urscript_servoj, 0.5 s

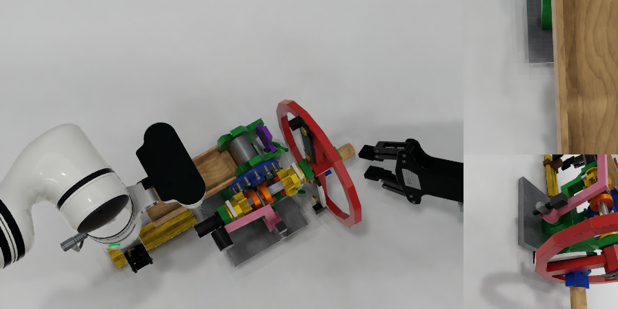R joints 11 104 -97 -59 102 56 -167, 372 -141 74, 42 74 -53, 56 25 79, 29. L joints -56 -88 151 76 -72 -65 9, 311 177 37, 0 1 -100, -91 -40 0, 25. Camera 165 64 935, 27 -3 -96, -11 -99 0
servoj([0.1877, 1.8084, -1.6860, -1.0220, 1.7718, 0.9825, -2.9152]) # right
rq_move(128) # right
servoj([-0.9857, -1.5319, 2.6439, 1.3282, -1.2548, -1.1272, 0.1603]) # left
rq_move(149) # left

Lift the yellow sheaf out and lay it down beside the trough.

rq_move(123) # right
servoj([-1.0393, -1.4113, 2.5829, 1.4806, -1.3280, -1.2284, 0.1068]) # left
rq_move(148) # left
